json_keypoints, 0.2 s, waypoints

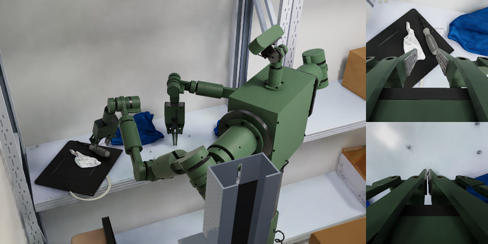R 515 -124 29, 0 0 -100, 83 56 0, 2. L 692 182 122, 47 -18 -87, -36 -93 0, 43. Camera -507 1203 1290, 49 -67 -56, -81 -59 0
{"right": {"points": [515.4, -124.4, 149.0, 506.3, -130.3, 29.0, 524.2, -118.1, 29.0]}, "left": {"points": [636.3, 204.0, 226.0, 681.1, 152.9, 122.2, 703.5, 211.9, 122.0]}}

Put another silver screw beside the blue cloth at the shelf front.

{"right": {"points": [510.8, -154.3, 164.2, 502.6, -160.0, 44.2, 518.9, -148.4, 44.2]}, "left": {"points": [636.4, 204.0, 226.1, 680.8, 151.8, 122.3, 704.0, 212.9, 122.1]}}
